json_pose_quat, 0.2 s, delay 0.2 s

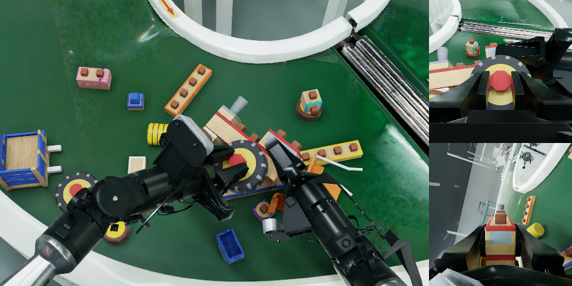R 420 4 170, 75 66 -8, 15 -29 -95, 31. L 364 59 216, 61 -65 -46, -68 -72 13, 24. Camera 10 22 1019, 42 9 -90, 20 -98 0
{"right": {"position": [0.420, 0.004, 0.170], "rotation": [0.564, -0.710, 0.192, -0.375], "gripper": 0.031}, "left": {"position": [0.364, 0.059, 0.216], "rotation": [0.241, 0.804, -0.285, 0.462], "gripper": 0.024}}

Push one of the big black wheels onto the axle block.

{"right": {"position": [0.412, 0.013, 0.204], "rotation": [0.603, -0.678, 0.176, -0.383], "gripper": 0.000}, "left": {"position": [0.350, 0.050, 0.191], "rotation": [0.227, 0.816, -0.299, 0.440], "gripper": 0.000}}
